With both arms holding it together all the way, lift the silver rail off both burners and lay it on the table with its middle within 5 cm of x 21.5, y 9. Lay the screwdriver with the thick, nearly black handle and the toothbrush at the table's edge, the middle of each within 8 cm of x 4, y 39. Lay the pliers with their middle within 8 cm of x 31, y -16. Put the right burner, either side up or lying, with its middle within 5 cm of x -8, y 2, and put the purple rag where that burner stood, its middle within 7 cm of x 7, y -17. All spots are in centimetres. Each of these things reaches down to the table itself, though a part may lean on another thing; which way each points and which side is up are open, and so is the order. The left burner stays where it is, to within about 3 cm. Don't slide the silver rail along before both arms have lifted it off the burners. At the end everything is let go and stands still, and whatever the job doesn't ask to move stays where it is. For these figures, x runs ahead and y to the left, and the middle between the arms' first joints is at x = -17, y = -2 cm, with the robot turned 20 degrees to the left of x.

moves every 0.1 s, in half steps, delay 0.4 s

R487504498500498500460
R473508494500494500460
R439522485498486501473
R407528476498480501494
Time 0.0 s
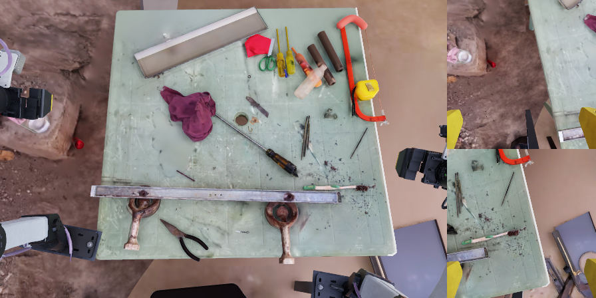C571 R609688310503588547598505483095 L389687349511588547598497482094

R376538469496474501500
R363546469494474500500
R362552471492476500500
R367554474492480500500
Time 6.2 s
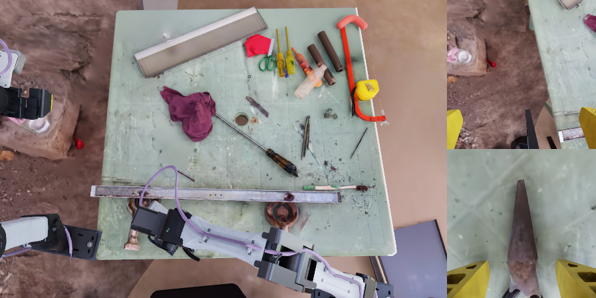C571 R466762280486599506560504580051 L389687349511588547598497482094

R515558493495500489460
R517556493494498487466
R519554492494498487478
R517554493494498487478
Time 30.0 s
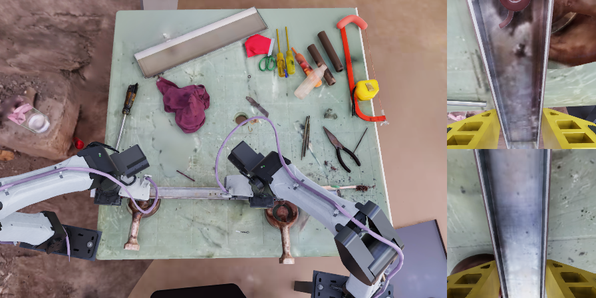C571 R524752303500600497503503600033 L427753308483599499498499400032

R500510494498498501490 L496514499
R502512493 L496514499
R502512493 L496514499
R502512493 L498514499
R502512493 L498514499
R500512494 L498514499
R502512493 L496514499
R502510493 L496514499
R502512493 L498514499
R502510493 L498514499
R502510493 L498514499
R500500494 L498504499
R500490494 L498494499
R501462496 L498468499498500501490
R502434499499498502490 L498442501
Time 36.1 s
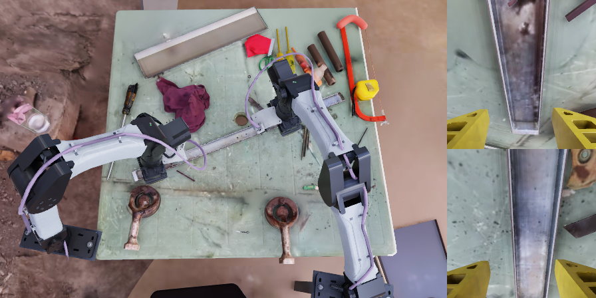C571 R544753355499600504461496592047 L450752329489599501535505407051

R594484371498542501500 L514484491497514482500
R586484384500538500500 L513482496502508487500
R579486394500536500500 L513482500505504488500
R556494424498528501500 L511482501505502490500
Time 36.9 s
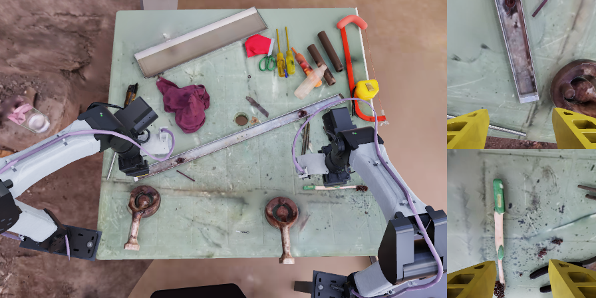C571 R572745312501600496493504600040 L448740328512599498520496402051

R503492495 L509480501505498490500
R503492497 L509480501505498490500
R503492497 L509480501505498490500
R503492497 L509480501505498490500
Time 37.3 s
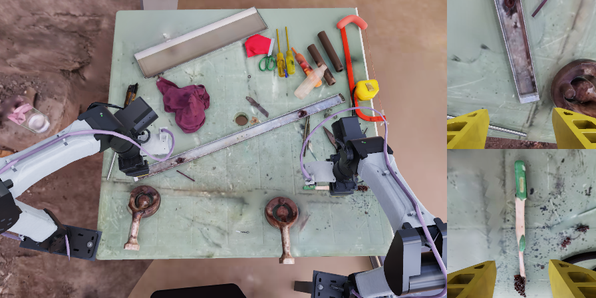C571 R574746310501600495497505600040 L448740328512599498520496402051

R503492497 L509480501505498490500
R503492497 L509482501503498491500
R501494498 L506488500502498493500
R501498498 L504496501
hold
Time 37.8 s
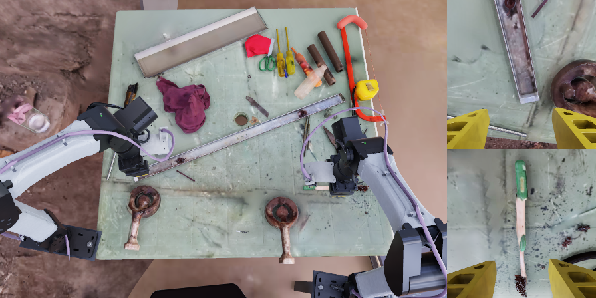C571 R574746310501600495497505600040 L449739328513599499520496402051

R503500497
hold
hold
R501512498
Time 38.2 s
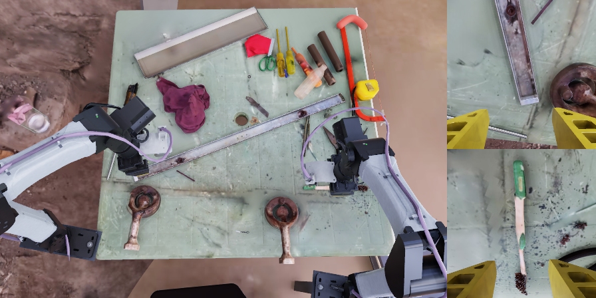C571 R574745310500600497499503600040 L449738328516599500520497402051

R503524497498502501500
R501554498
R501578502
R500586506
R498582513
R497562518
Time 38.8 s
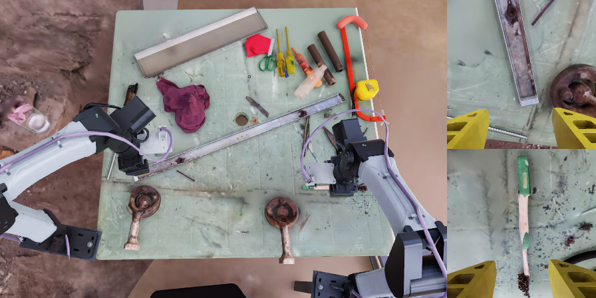C571 R575748309500600496499504600040 L450738328516599500520497402051

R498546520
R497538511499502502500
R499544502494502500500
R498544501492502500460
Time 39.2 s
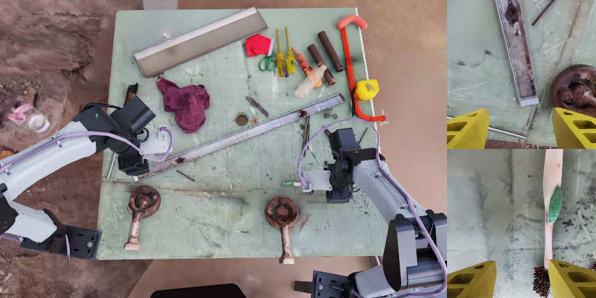C571 R575759307501600494499506600040 L450738328516599500521497402051

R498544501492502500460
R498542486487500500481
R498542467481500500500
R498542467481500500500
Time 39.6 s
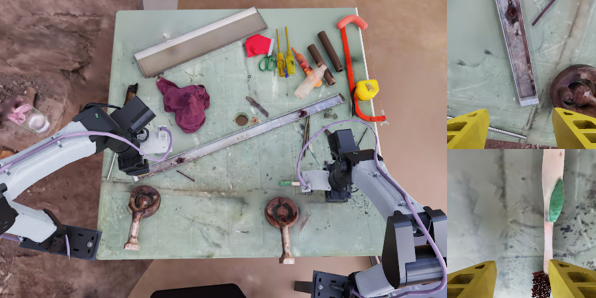C571 R575760310500600498500502600019 L450738328516599500521497402051

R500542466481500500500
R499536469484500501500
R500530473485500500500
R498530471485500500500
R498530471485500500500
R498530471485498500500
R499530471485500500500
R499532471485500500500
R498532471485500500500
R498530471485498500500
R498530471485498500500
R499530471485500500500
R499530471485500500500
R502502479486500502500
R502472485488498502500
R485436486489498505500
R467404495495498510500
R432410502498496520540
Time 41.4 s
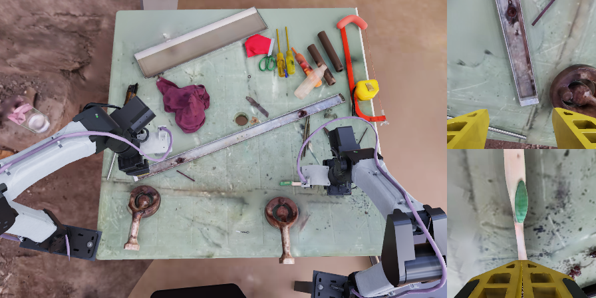C571 R575760312500600501501499600000 L450738328516599500521497402051

R403434498496496526540
R407472489489496524527
R425492487486500521500
R456500493488502514500
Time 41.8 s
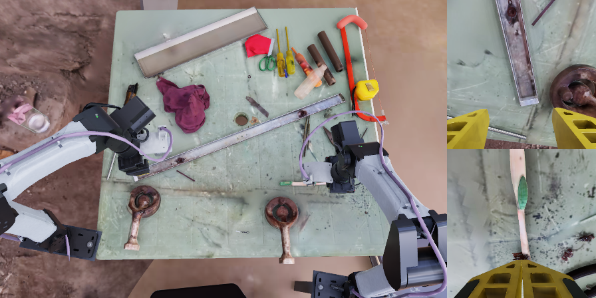C571 R573749314498600501501499600013 L450738328516599500521497402051

R474506496490502509500
R482504497494500506500
R483504499495500504500
R485504500495498504500
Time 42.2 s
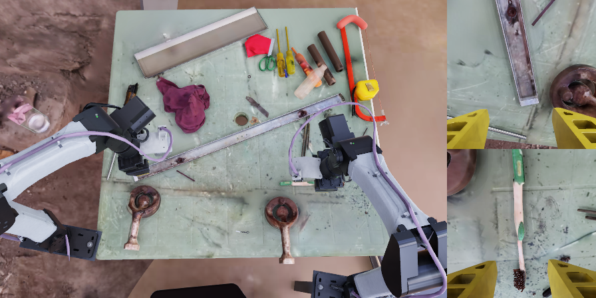C571 R562744313488599499499501600039 L450738328516599500521497402051

R485504500495498504500
R485504500495498504500
R485504500495498504500
R487504500495498504500
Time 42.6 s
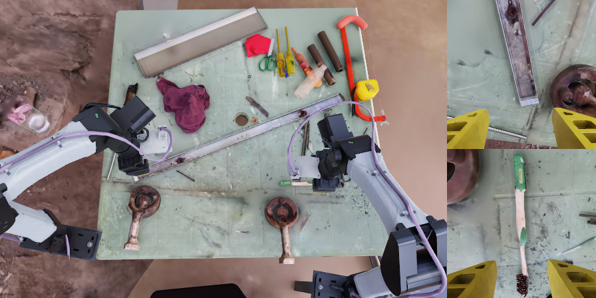C571 R561744312487599498500502600039 L450738328516599500521497402051

R485504500495498504500
R485504500495498504500
R485504500495498504500
R487504500495498504500
R485504500495498504500
R488504502
R490502501
R490500501
R490500501
R490500501
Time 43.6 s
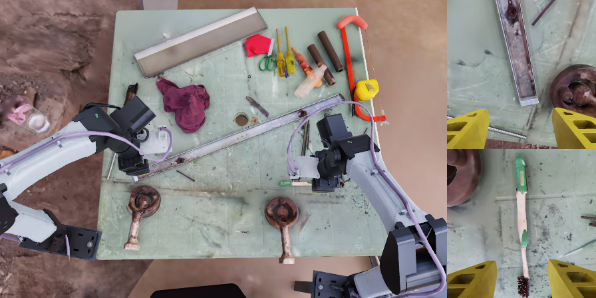C571 R561745312486599497500503600039 L450738328516599500521497402051

R490502503
R490500503
R492502502
R494502500
R494502500
R496502499
R494512500
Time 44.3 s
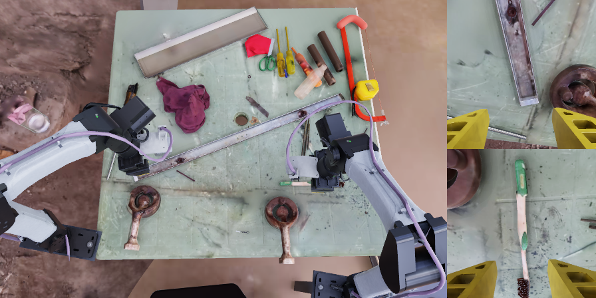C571 R560745312486599496500504600039 L450738328516599500521497402051

R494524500
R490554501
R489584499
R489592497
R487582506
R488556514507502502500
R488542516507502502500
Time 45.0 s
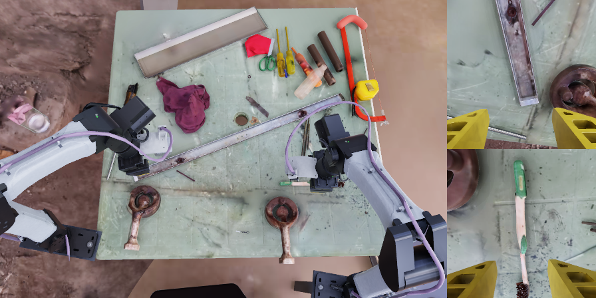C571 R560748312486599496500504600039 L450738328516599500521497402051

R494538506502500501500
R497540497496500499500
R498534492494500500460
R498524492496500499460
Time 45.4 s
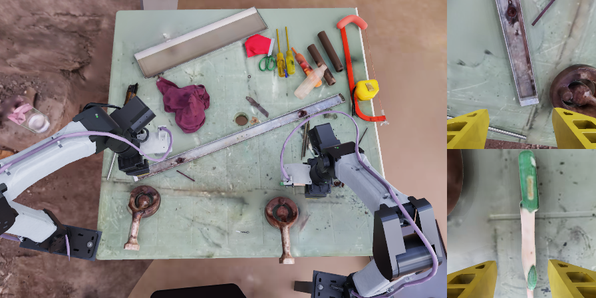C571 R559760312486599495501506600039 L450738328516599500521497402051

R500524485491500499481
R500524481491498499495
R500524481491498499495
R500524481491498499495
